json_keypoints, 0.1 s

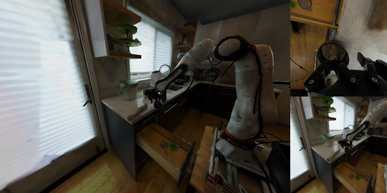R 625 1 30, 13 -17 -98, 97 22 9, 52. Camera 159 659 413, 63 -69 -36, -74 -68 1
{"arm": {"points": [610.3, 21.5, 147.7, 590.3, -7.0, 27.4, 660.3, 8.5, 33.6]}}

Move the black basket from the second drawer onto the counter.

{"arm": {"points": [610.1, 21.5, 147.6, 591.8, -6.7, 27.4, 658.2, 8.1, 33.2]}}
